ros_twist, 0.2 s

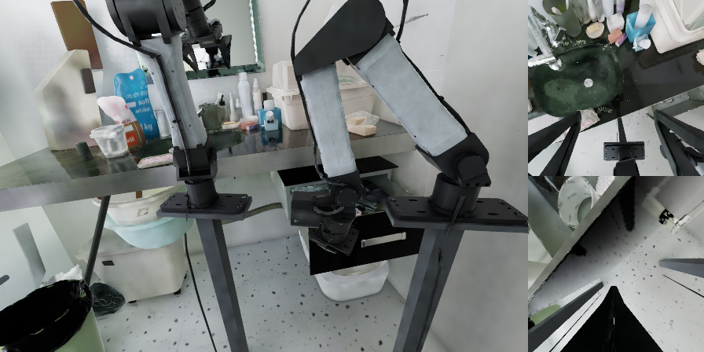R 67 -39 103, 44 8 -89, -34 -91 -25, 0. L 275 289 566, 46 -1 -89, 0 -100 1, 98. Camera -412 -2 539, 88 22 -42, 20 -98 -10

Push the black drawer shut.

right_twist: {linear: {x: -0.002, y: -0.003, z: -0.001}, angular: {x: 0.00, y: 0.00, z: 0.00}}
right_gripper: {position: 0.000}
left_twist: {linear: {x: 0.000, y: 0.000, z: 0.000}, angular: {x: 0.00, y: 0.00, z: 0.00}}
left_gripper: {position: 0.098}
